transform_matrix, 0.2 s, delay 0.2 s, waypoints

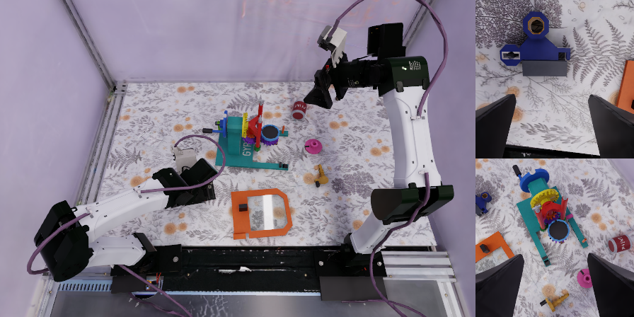R 359 -165 387, 44 75 -49, 87 -50 1, 69. L 193 167 91, 55 7 -83, 20 -98 5, 76. Camera -194 15 965, 51 2 -86, 1 -100 -1
right matrix: 0.243 0.865 0.438 0.359 0.429 -0.501 0.752 -0.165 0.870 0.005 -0.493 0.387; gripper: 0.069
left matrix: 0.813 0.204 0.546 0.193 0.195 -0.978 0.075 0.167 0.549 0.046 -0.835 0.091; gripper: 0.076

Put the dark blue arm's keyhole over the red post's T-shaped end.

right matrix: 0.244 0.868 0.432 0.359 0.438 -0.496 0.750 -0.165 0.865 0.006 -0.501 0.387; gripper: 0.070
left matrix: 0.786 0.184 0.590 0.195 0.138 -0.983 0.122 0.175 0.602 -0.014 -0.798 0.080
